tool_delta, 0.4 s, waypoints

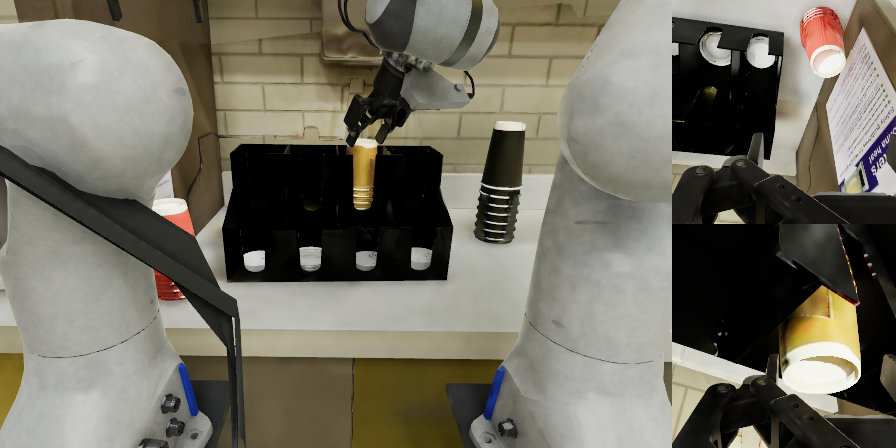R 58 121 792, -36 84 41, -78 -2 -62, 75. L -209 -60 523, -7 91 42, -99 0 -16, 88. Camera 354, 0 35 94, 100 -1 0

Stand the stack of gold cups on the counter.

R494494521503498499496 L500500500500500500499
